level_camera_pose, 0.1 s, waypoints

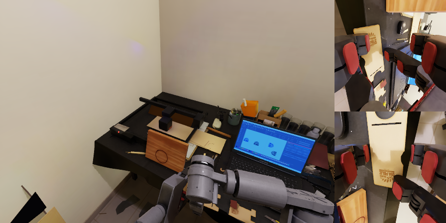R 162 799 418, 14 95 27, -38 31 -87, 106. L 101 731 454, 44 57 69, 30 -82 49, 106. Base. Camera 802, -1 56 83, 100 1 0
R540700354514595527462531413106 L525683364544557569530418549106 B500500500

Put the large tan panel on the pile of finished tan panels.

R541700355517594528463533413106 L525684364545558568531418548106
